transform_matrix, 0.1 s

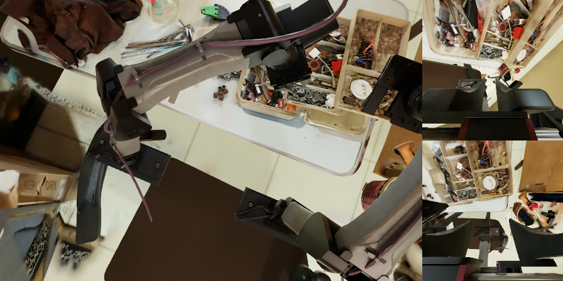R 268 -277 316, 48 -1 -88, 0 -100 1, 87. L 284 -106 237, 29 -35 -89, 48 -75 45, 25. Camera 9 -19 853, 14 6 -99, 39 -92 0
right matrix: 0.879 0.004 0.477 0.268 0.009 -1.000 -0.009 -0.277 0.477 0.012 -0.879 0.316; gripper: 0.087
left matrix: 0.827 0.479 0.294 0.284 0.560 -0.752 -0.349 -0.106 0.054 0.453 -0.890 0.237; gripper: 0.025

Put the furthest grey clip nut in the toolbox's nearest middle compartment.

right matrix: 0.878 0.003 0.478 0.268 0.008 -1.000 -0.009 -0.277 0.478 0.011 -0.878 0.316
left matrix: 0.827 0.482 0.289 0.284 0.560 -0.753 -0.346 -0.105 0.051 0.448 -0.893 0.233
